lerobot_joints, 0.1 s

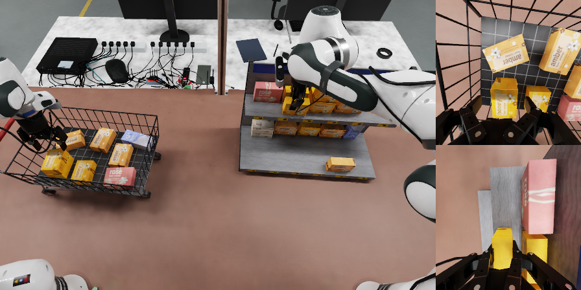R joints 24 25 -1 -78 0 103 -64, 632 -260 308, 0 0 -100, 100 -7 0, 34. L joints 16 0 -5 -125 2 113 8, 465 633 222, -20 -1 -98, 3 -100 1, 89. Camera -6 10 1011, 54 1 -84, 2 -100 0
{"right_j1.pos": 23.9, "right_j2.pos": 24.9, "right_j3.pos": -1.5, "right_j4.pos": -78.2, "right_j5.pos": 0.1, "right_j6.pos": 103.1, "right_j7.pos": -63.5, "right_grip.pos": 38, "left_j1.pos": 16.1, "left_j2.pos": -0.3, "left_j3.pos": -5.4, "left_j4.pos": -124.8, "left_j5.pos": 2.4, "left_j6.pos": 113.5, "left_j7.pos": 7.5, "left_grip.pos": 100}

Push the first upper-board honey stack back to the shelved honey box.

{"right_j1.pos": 23.2, "right_j2.pos": 24.2, "right_j3.pos": -1.2, "right_j4.pos": -79.8, "right_j5.pos": 1.1, "right_j6.pos": 103.9, "right_j7.pos": -65.0, "right_grip.pos": 7, "left_j1.pos": 16.1, "left_j2.pos": -0.1, "left_j3.pos": -5.3, "left_j4.pos": -129.0, "left_j5.pos": 2.6, "left_j6.pos": 119.2, "left_j7.pos": 7.4, "left_grip.pos": 100}
